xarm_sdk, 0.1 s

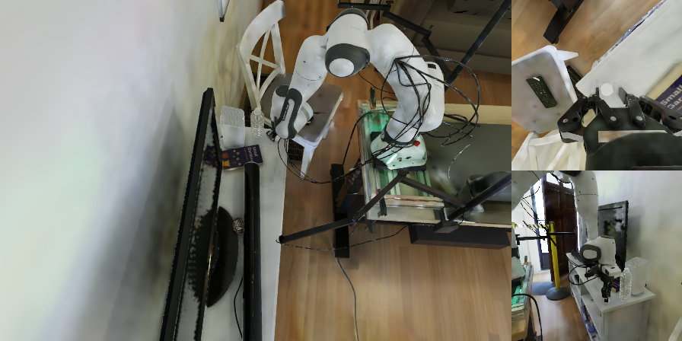R 458 -137 22, 3 -3 -100, 69 73 0, 49. Camera 500 713 1309, 3 -45 -89, -100 -7 0
arm.set_servo_cartesian([458.5, -136.6, 22.3, 179.9, 2.1, 136.5])
arm.set_gripper_position(474)

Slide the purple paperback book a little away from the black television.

arm.set_servo_cartesian([457.1, -119.7, 68.5, 178.5, 2.6, 132.0])
arm.set_gripper_position(460)
